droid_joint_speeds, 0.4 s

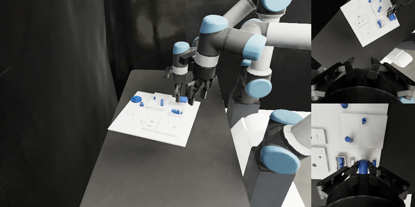R joints -182 -87 134 -136 -90 10, 393 -132 58, -1 0 -100, -21 -98 0, 31. L joints -204 -118 122 -101 -94 21, 338 232 280, 8 -10 -99, -71 -71 2, 58. Camera 441 1030 771, 5 -84 -55, -100 -7 0

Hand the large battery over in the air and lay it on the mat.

[0.38, 0.06, -0.38, 0.32, 0.00, 1.17, 1.00, 0.16, 0.32, 0.44, -1.34, -0.55, 0.39, 0.32]
